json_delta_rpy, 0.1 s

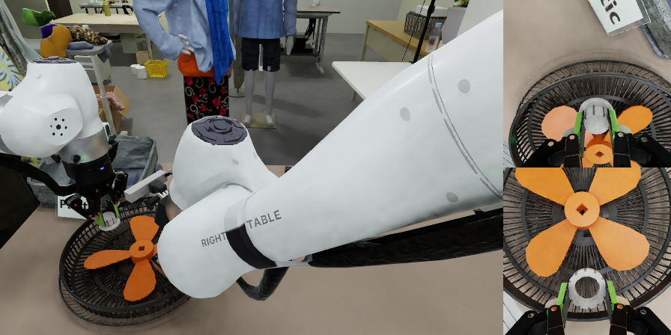R 352 142 77, 19 31 -93, 85 -53 0, 47. L 462 324 86, 0 1 -100, 85 -53 -1, 32. Camera -50 3 570, 83 0 -56, 1 -100 2

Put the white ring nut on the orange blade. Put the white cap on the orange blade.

{"right": {"position": {"x": -0.3, "y": 0.3, "z": -4.8}, "grip": 0.08}, "left": {"position": {"x": 0.0, "y": 0.1, "z": -4.7}, "grip": 0.00}}
